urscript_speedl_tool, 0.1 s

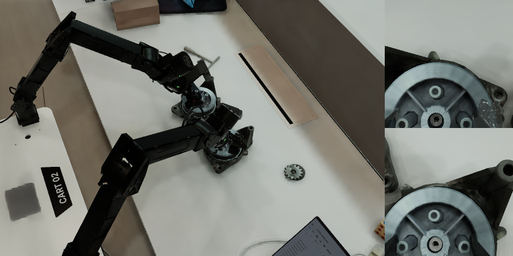R 91 1112 827, 27 79 55, 89 1 -45, 63. L 16 1101 991, 60 78 20, 31 0 -95, 63. Camera 1182, 0 79 62, 100 0 0

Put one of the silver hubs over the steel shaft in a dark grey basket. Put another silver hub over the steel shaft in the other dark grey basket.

speedl(in_tool([0.000, 0.000, 0.000, 0.00, 0.00, 0.00]), a=5) # right
rq_move(192) # right
speedl(in_tool([-0.007, 0.001, 0.012, 0.00, 0.00, 0.00]), a=5) # left
rq_move(195) # left
